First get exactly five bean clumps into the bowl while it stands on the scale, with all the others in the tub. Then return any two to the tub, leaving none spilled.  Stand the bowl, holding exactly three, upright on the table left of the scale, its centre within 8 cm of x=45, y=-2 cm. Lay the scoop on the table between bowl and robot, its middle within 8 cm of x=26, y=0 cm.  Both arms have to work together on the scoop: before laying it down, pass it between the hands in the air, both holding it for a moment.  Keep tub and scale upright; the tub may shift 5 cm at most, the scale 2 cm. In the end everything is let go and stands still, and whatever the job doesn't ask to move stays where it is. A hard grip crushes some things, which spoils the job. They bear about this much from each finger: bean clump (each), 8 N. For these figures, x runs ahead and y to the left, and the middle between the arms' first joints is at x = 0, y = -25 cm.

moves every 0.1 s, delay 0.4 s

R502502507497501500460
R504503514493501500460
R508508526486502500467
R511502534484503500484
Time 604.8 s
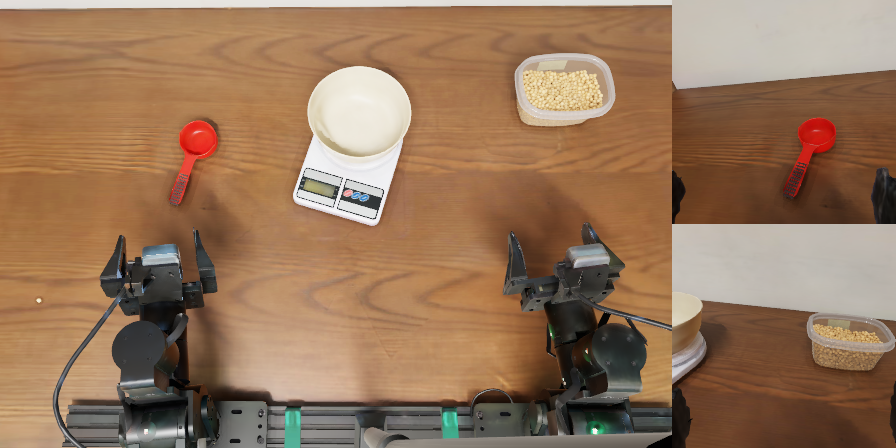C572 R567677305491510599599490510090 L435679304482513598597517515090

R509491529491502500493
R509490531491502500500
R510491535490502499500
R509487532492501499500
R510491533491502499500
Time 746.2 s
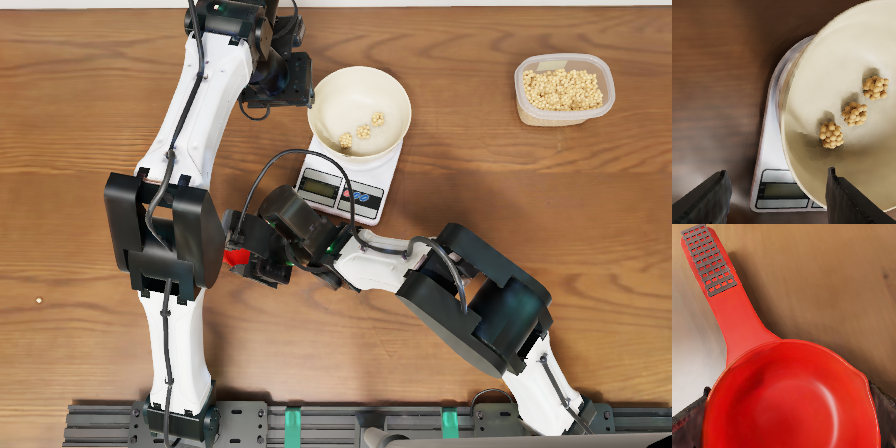C572 R455720309426566513517501598064 L481687360529594518596473489045

L499501506502498503500
L498501505502499503500
L498502504501499503500
L499502504501499503500
L500501504
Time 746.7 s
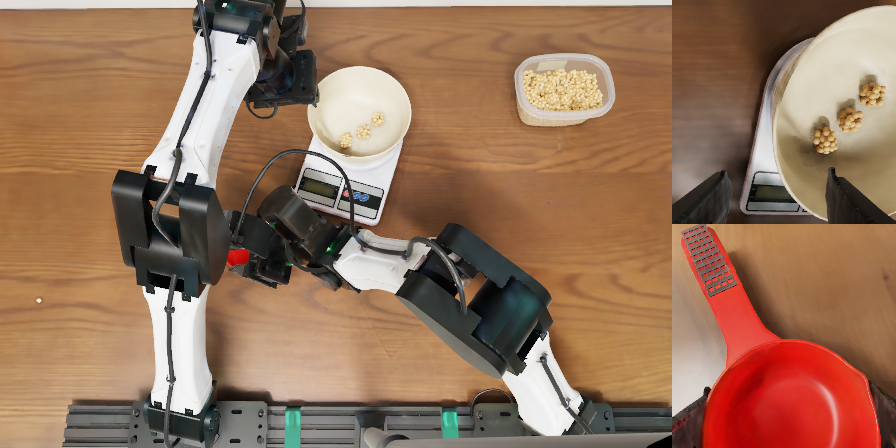C572 R455720309426566513517500598064 L482687361528594518596473493045

hold
hold
hold
hold
hold
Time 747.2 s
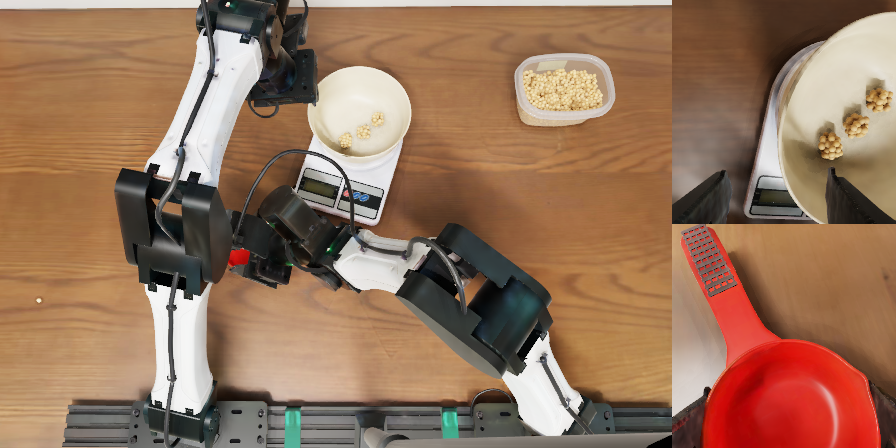C572 R455720309426566513517501598064 L482688362526595519597475494045

hold
R500500500500500500526 L501505500
R500500500500500500526 L502509500
R501489500500500500514 L504516500499501500500
R501479500 L505525497496501500500
R503464500 L505529494495501501500
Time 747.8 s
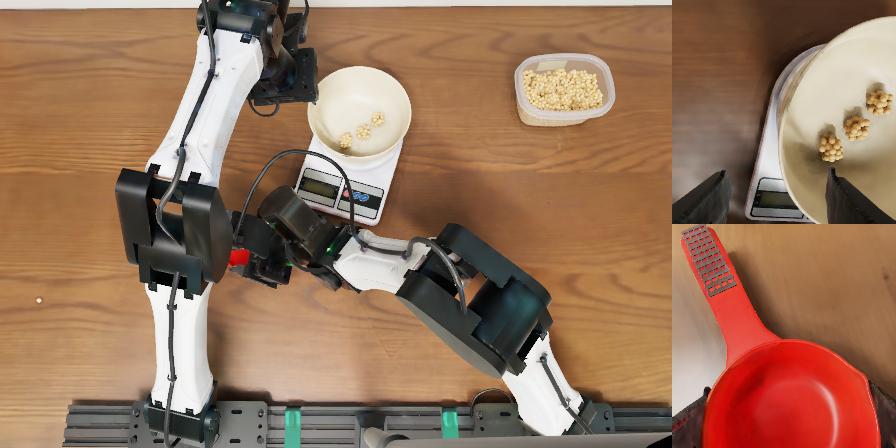C572 R455720309426566513517500598070 L482688362525595520597476494045

R502446502502500503500 L504528494495501501500
R500432505504500506500 L503523494496501501500
R508435502504500506500 L502520495497500500500
R519443499504500505500 L502520495497500500500
R526453495503499504500 L501521495496500501500
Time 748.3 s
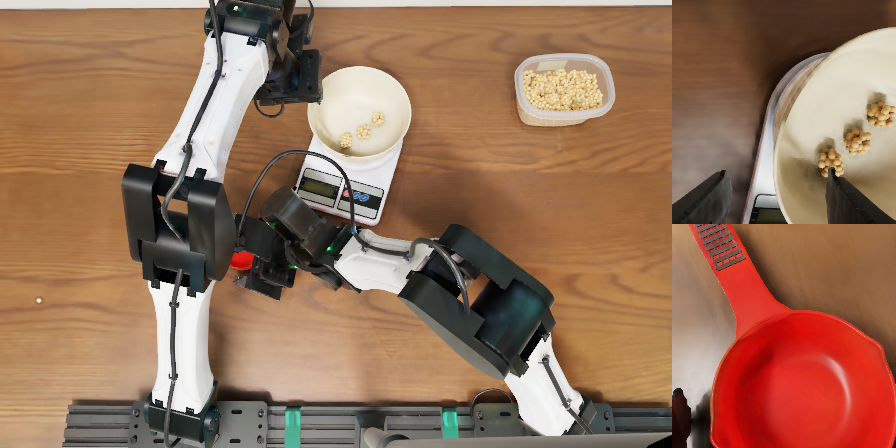C572 R457720307429570510518503598089 L484692364526594521597475493045

R534463492502499503500 L502520495496500501500
R539469492501499503500 L502520495497500501500
R540472490501499503500 L502519495
R538472490501499503500 L500516494497500501500
R534474490501499503500 L499513493497500501500
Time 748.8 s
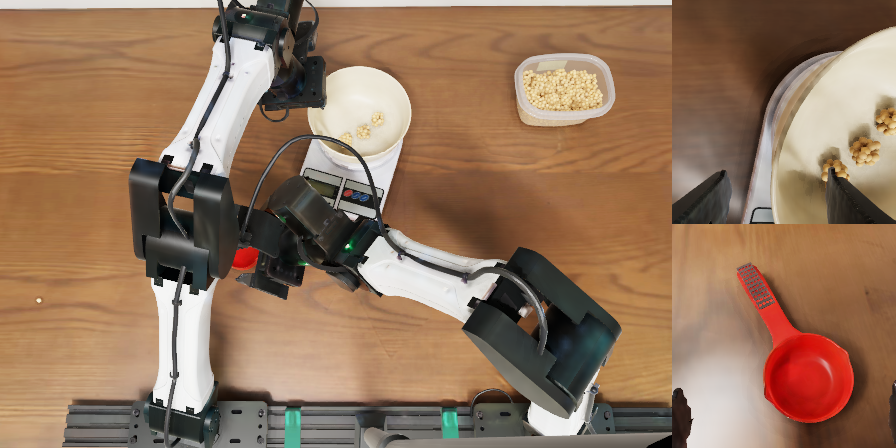C572 R461703305427568512517501598089 L485696365526594520597475493045

R530476492502498503500 L499511493497500500500
R525480493502498503500 L499511493497500500500
R519483495501498503500 L499510493497500501500
R516485496501499503500 L499509494
R515485496501499503500 L499506495
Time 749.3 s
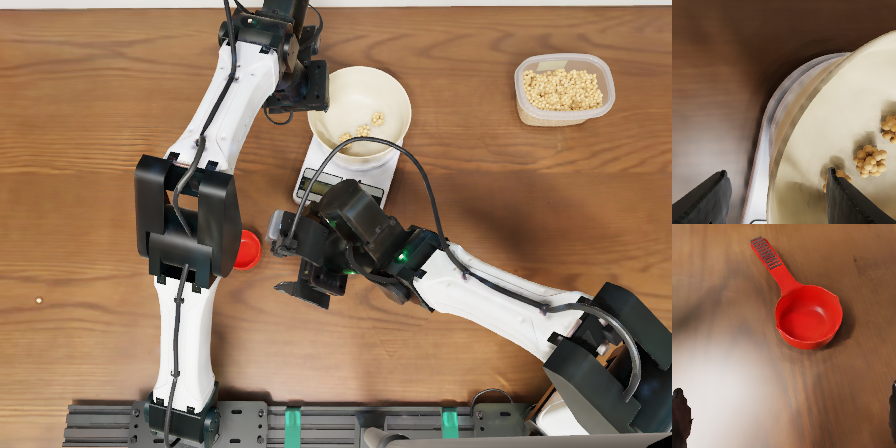C572 R478696300428568512518502598089 L486699365526594520597475492045

R514486496 L500504497
R512486498 L500503498
R512487498
R512488498
R512487497
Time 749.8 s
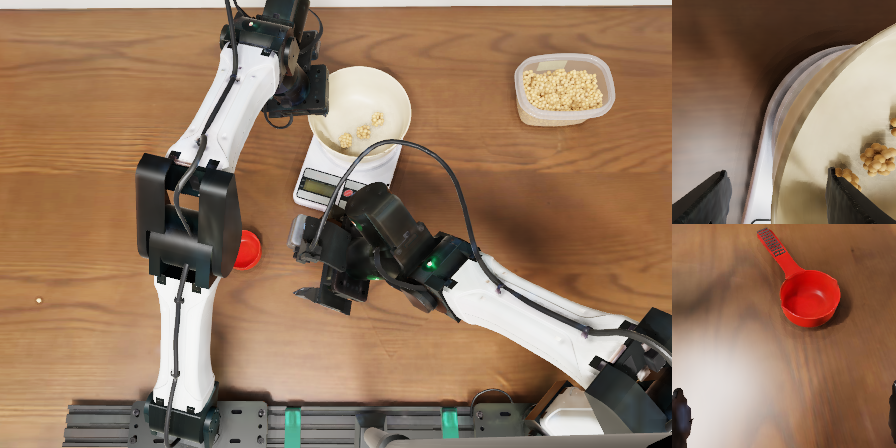C572 R484693297427567513518501598089 L486701364525595518597476493045

R509487498
R507489499
R505490500
R505491500
R504491500
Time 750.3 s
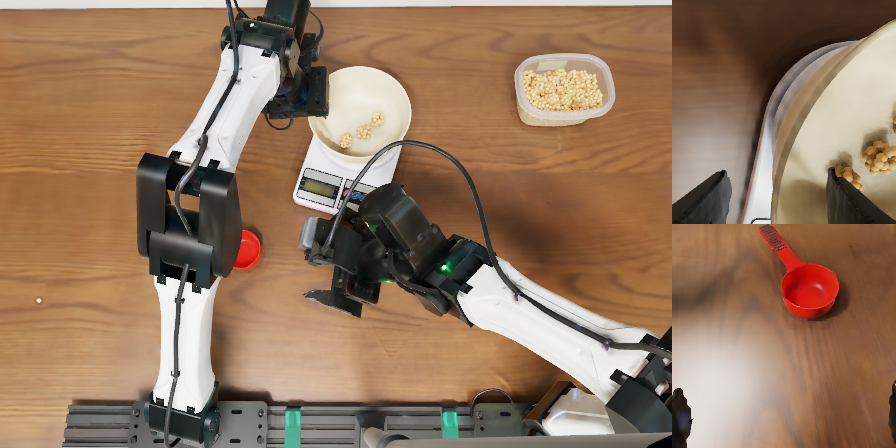C572 R488692296427567513518501598089 L486701364525595518597476493045

R504491500
R503492500
R502495499
hold
hold
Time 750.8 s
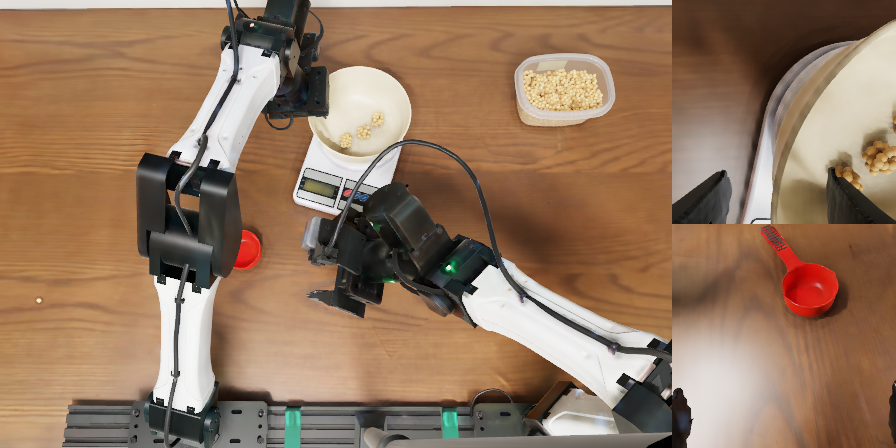C572 R489691296426566513517501598089 L486701364525595518597476493045

L500500500500500500494
L500499500500500499494
L500499500500500500488
L499500500500500500488
L499500500500500500488
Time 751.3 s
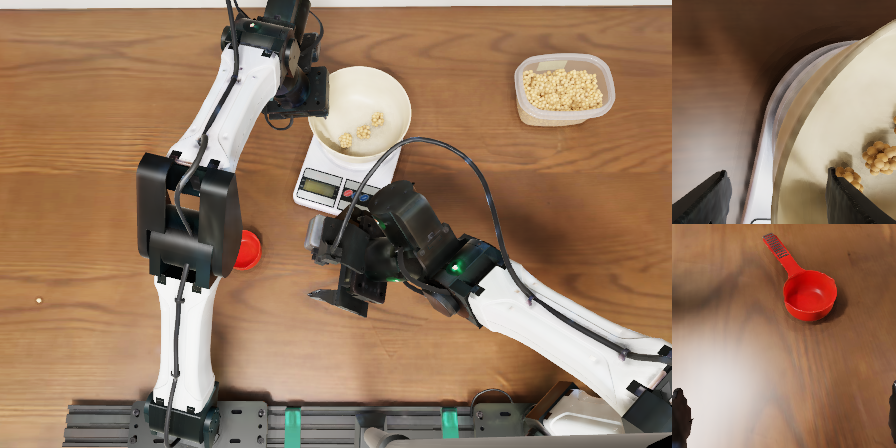C572 R489689296425565512517501599089 L486701364525595518597476493043

L500500500500500500488
L500500500500500500488
L500500500500500500489
L500500500500500500491
L500500500500500500493
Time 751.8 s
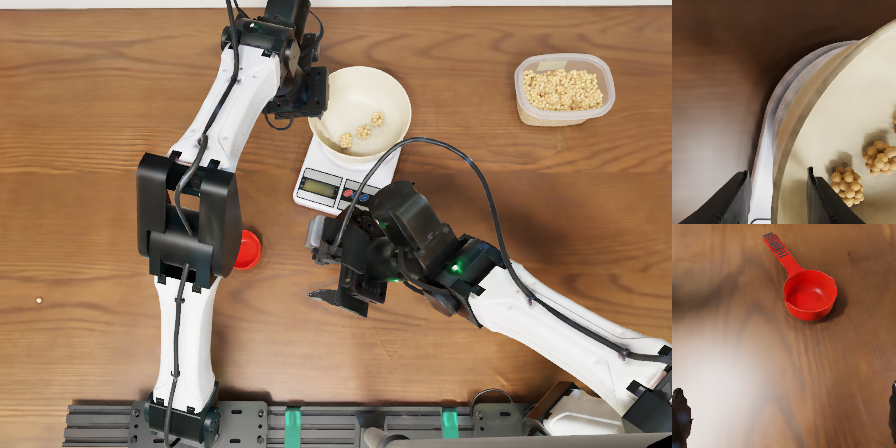C572 R489689296425565512517501599089 L486701364525595518597476493023

L500500500500500500495
hold
hold
hold
L500499500500500500504
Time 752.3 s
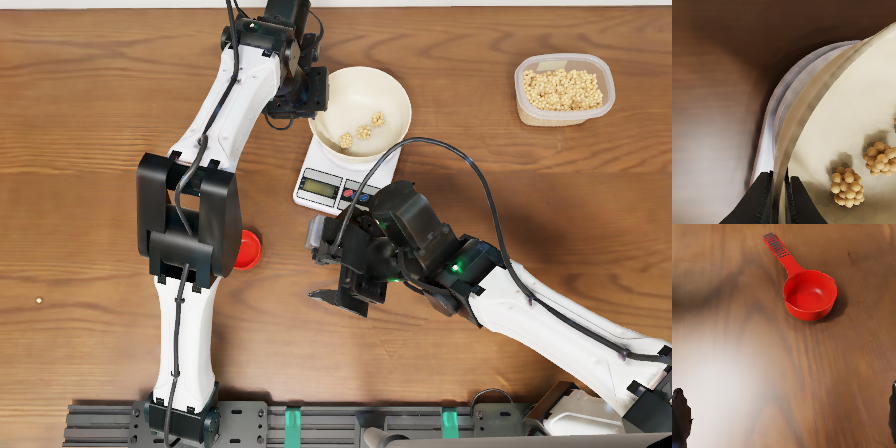C572 R489689296425565512517501599089 L486701364525595518597476493004

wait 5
L499490500
L498480500
L485474500
L472471504504500498500
L476473506505501498500
L468473505506500497500
L466473502506502497500
L465474498506502497500
L461474497507502497500
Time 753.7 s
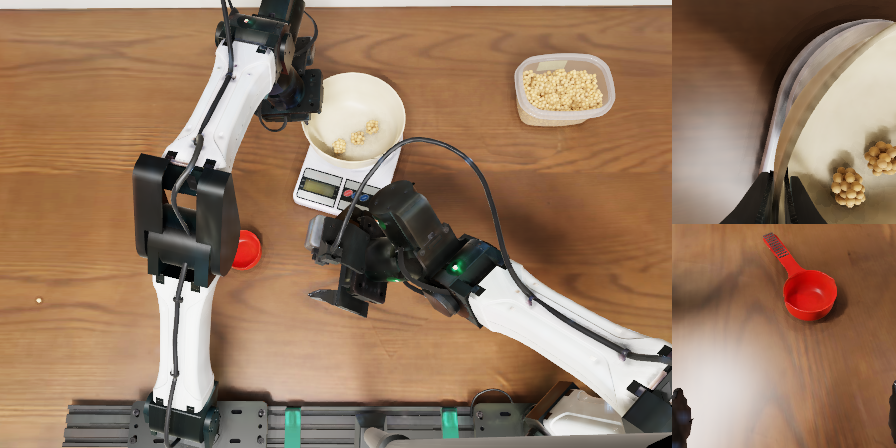C572 R489689296425565512517501599089 L481701361523597513597478495004

L460475496507503497500
L463475498507503497500
L463476499507503496500
L462475498507503496500
L465475497507504496500
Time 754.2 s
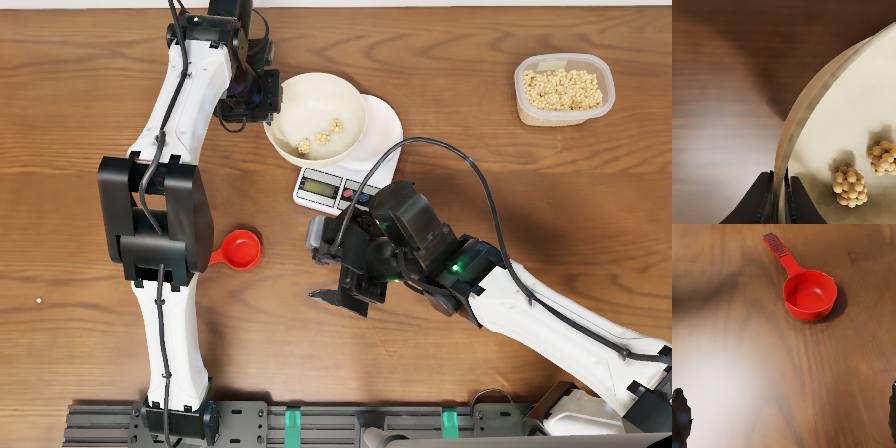C572 R489689296425565512517501599089 L466701360522597512598478497004

L464477496507504497500
L464479496507504497500
L468480495507504497500
L471487496507503497500
L477493496506503497500
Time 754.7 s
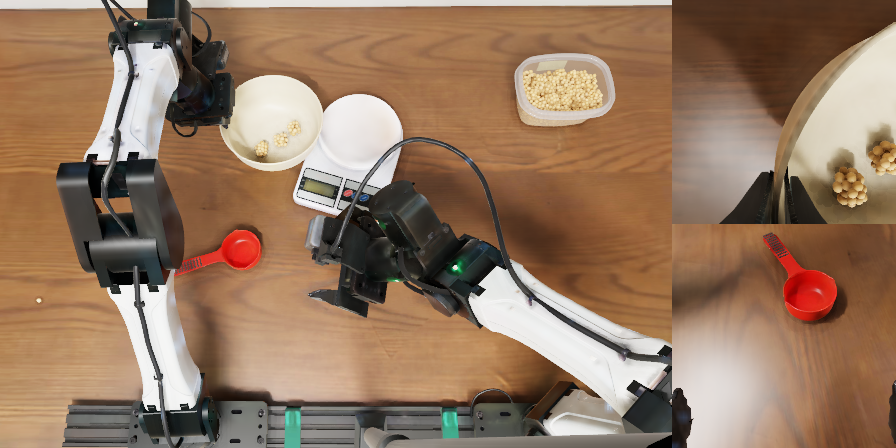C572 R489689296425565512517501599089 L448702360522597513598478497004

L487490499506503497500
L491492503507503497500
L494496504507503497500
L494500502506502496500
L495498501505501496500
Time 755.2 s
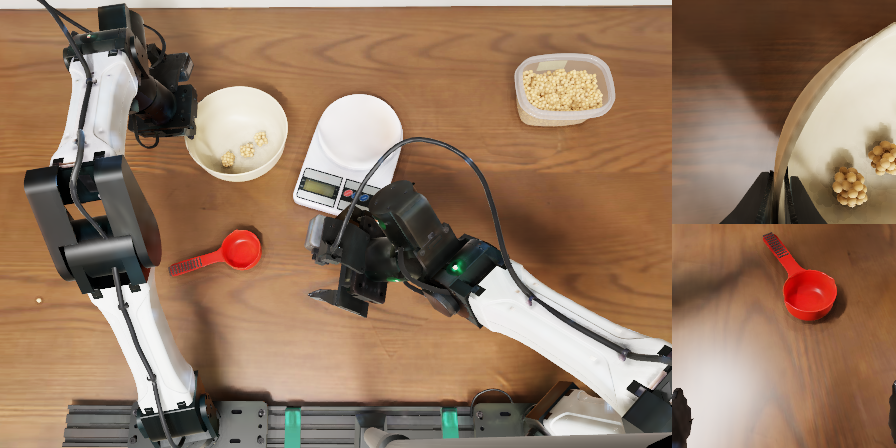C572 R489689296425565512517501599089 L435705356522597512597478497004

L496497502505501496500
L498497502505501497500
L499498502504501497500
L499498502504501497500
L498498503504501497500
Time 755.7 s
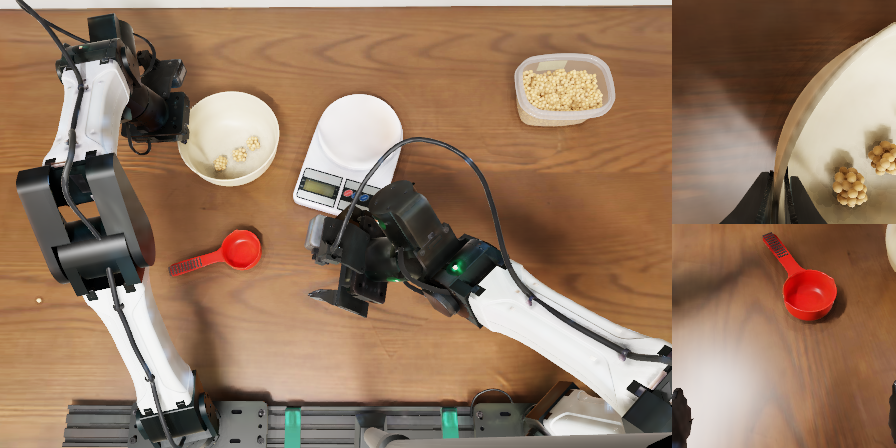C572 R489689296425565512517501599089 L432708356523596514597478495004

L497500502504501497500
L498498502503501497500
L499498501502500497500
L499497501502500498500
L499497501502500498500
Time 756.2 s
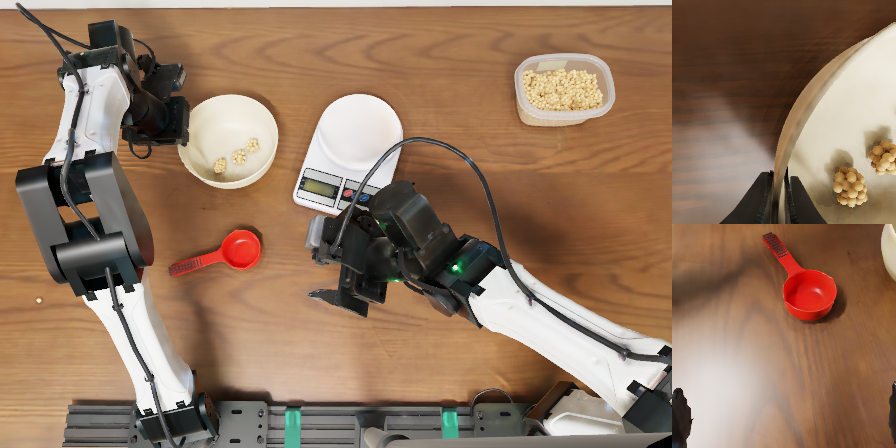C572 R489689296425565512517501599089 L431711356523596515597478494004

L499497501502500498500
L499497501502500498500
L499497501
L499497501
L499497501
L500497501
L500497501
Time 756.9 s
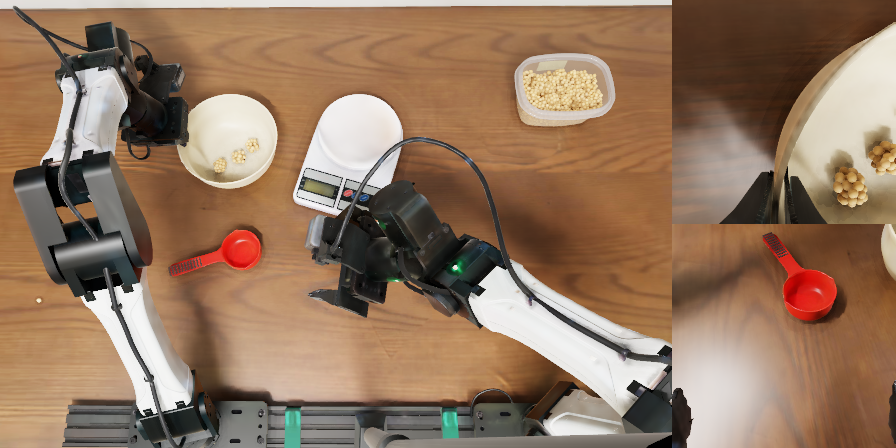C572 R489689296425565512517501599089 L431711357525596516597476494004

L500497501
L500497501
L500497501
L500497501
L500497501
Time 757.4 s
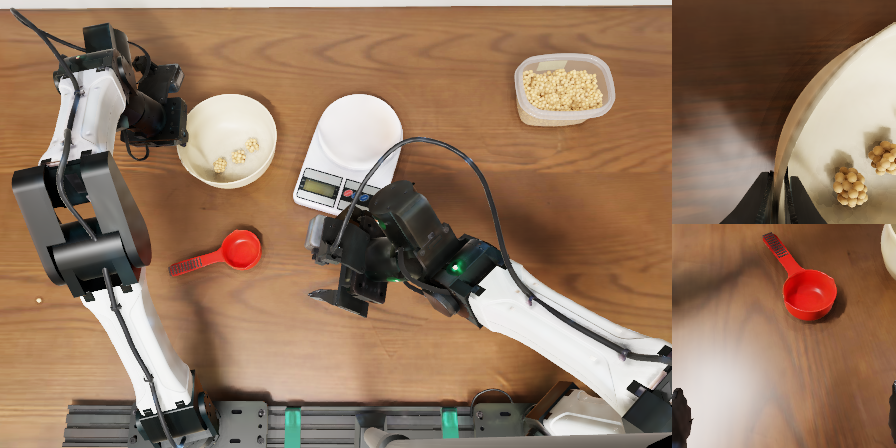C572 R489689296425565512517501599089 L431711357526595517597475493004

L500497501
L500497501
L500497501
L500497500
L500497500
L500497500
L500497500
L500497500
L500497500
L500498500
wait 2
L500501500500500500540
L500500500500500500540
L500501500500500500523
L500503500
L500503499
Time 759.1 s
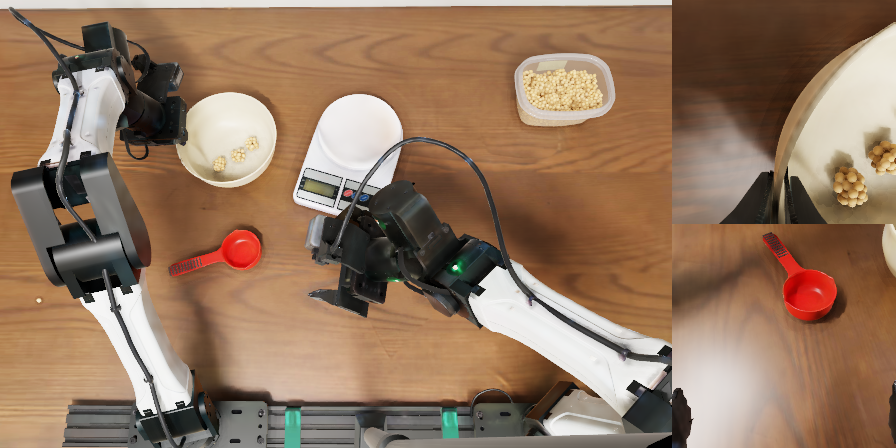C572 R489689296425565512517501599089 L431710357525595517597475493013

L500503499
L500503499
L499495500
L498487500
L494471498
L489454500
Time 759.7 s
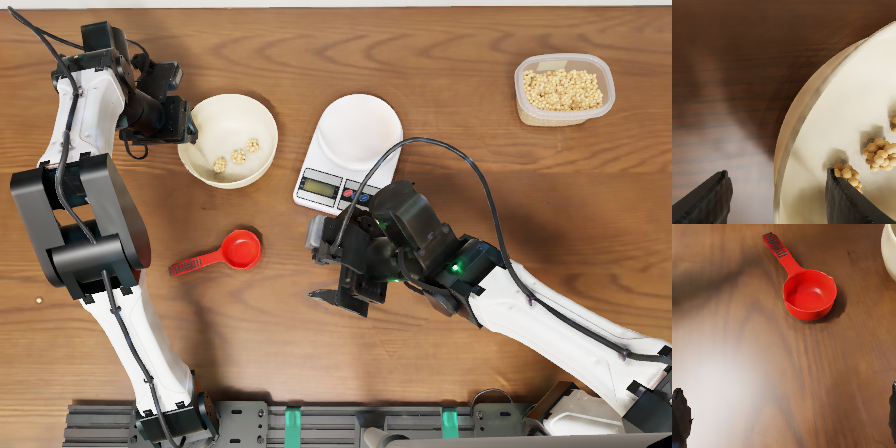C572 R489689296425565512517501599089 L431710357525595518597476493044

L479446498504500501500
L472445493506501501500
L473456491506501501500
L477466491505502501500
L488479496503502501500
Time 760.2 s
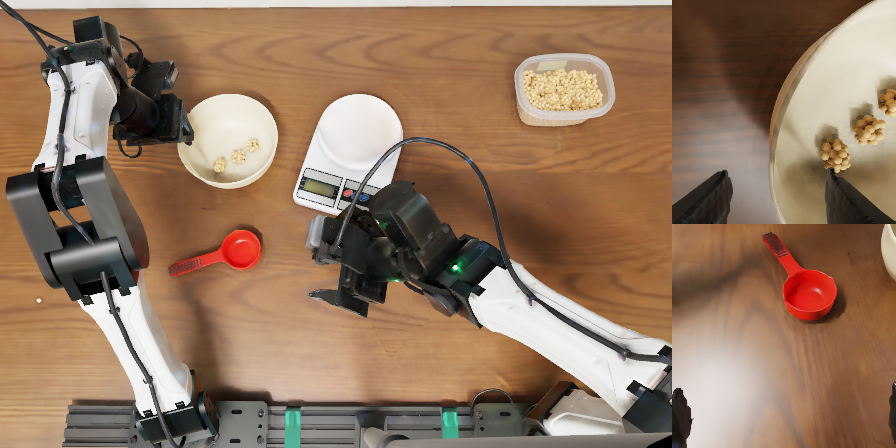C572 R489689296425565512517501599089 L429704354526596513596474495044

L495486501503503501500
L499490503503502501500
L499490503503502501500
L499490503
L500490502
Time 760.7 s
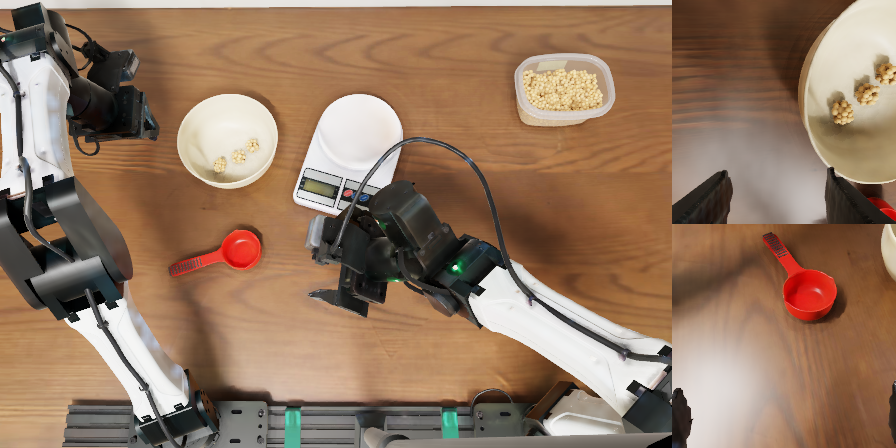C572 R489689296425565512517501599089 L421692349526595516597475495044

L499491503
L499493502
L500497501
hold
hold
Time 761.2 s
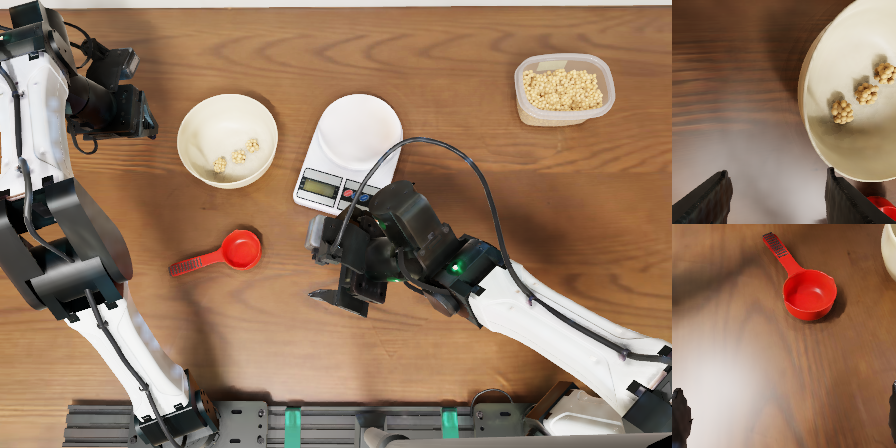C572 R489689296425565512517501599089 L421690349526595517597475493044

hold
hold
hold
hold
hold
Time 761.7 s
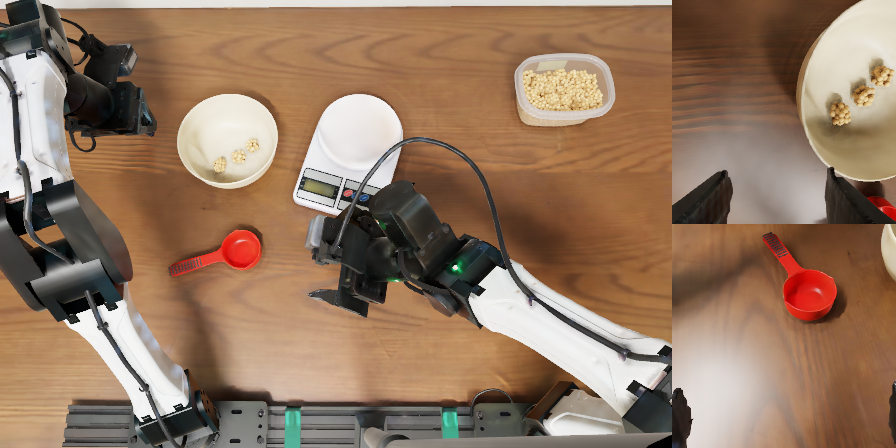C572 R489689296425565512517501599089 L421689350525595518597476492044

hold
hold
hold
hold
hold
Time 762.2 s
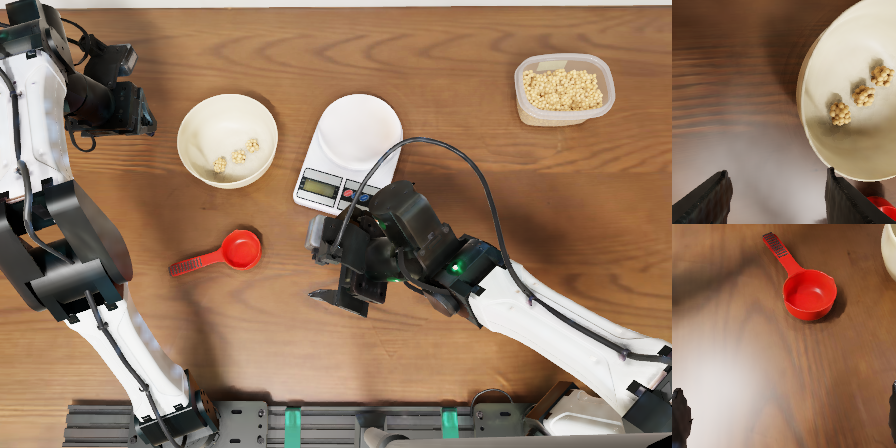C572 R489689296425565512517501599089 L421689350525595518597476492044

hold
hold
hold
hold
hold
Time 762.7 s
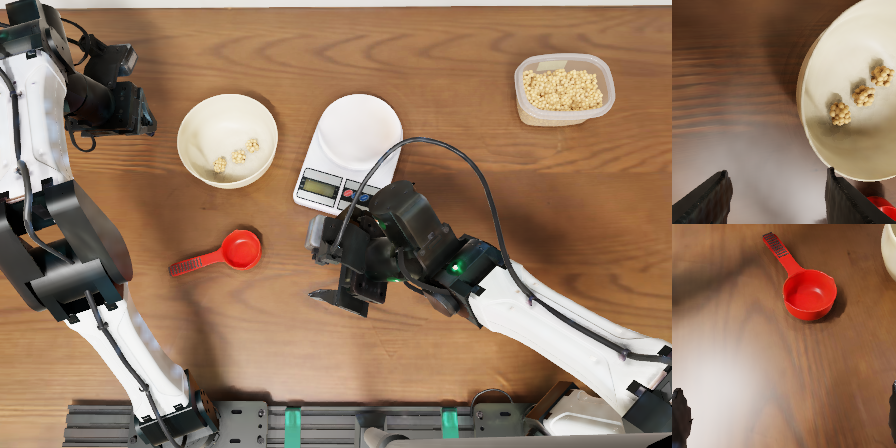C572 R489689296425565512517501599089 L421689350525595518597476492044

done
